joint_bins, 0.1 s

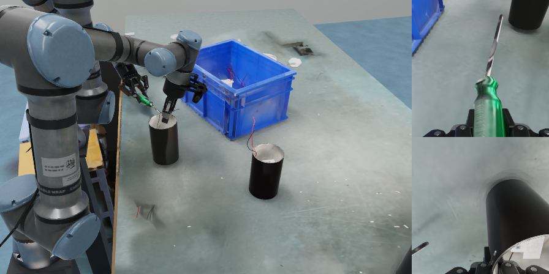R joints -41 -102 -103 -72 107 66, 380 120 146, -29 10 -95, -32 -95 0, 7. L joints -10 -94 -132 -85 60 148, 303 405 67, 39 -65 -66, -84 -53 3, 33. Camera 337 -899 839, 14 78 -61, 98 -18 0

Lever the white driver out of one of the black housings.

126 131 122 139 128 155 1 123 142 134 117 131 100 0
